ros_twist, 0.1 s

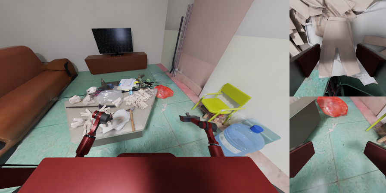R 627 -434 39, 74 -1 -67, 0 -100 1, 91. L 551 405 68, 37 17 -91, 42 -91 0, 65. Base. Camera 91 0 808, 75 1 -66, 0 -100 -1

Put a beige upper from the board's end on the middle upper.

right_twist: {linear: {x: 0.000, y: 0.000, z: 0.000}, angular: {x: 0.00, y: 0.00, z: 0.00}}
right_gripper: {position: 0.091}
left_twist: {linear: {x: 0.018, y: -0.038, z: 0.014}, angular: {x: 0.00, y: -0.03, z: -0.05}}
left_gripper: {position: 0.059}
cmd_vel: {linear: {x: 0.000, y: 0.000}, angular: {z: 0.00}}
